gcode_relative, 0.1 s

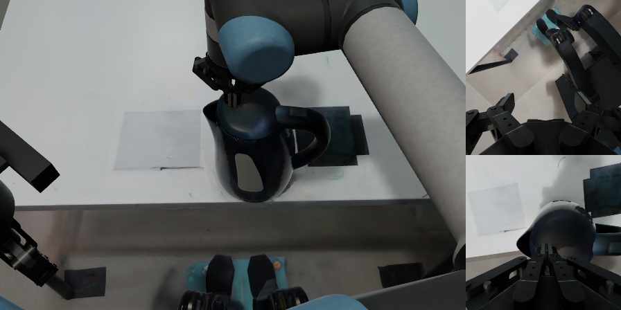R 627 -8 235, 0 0 -100, -15 -99 0, 1. L 334 251 326, 5 -2 -100, -65 -76 -1, 85. Camera 122 7 874, 52 -2 -85, -3 -100 0

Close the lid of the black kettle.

T1 G91 G1 X0.1 Y0.1 Z-0.9 A0.0 B0.0 C0.0 S0.0
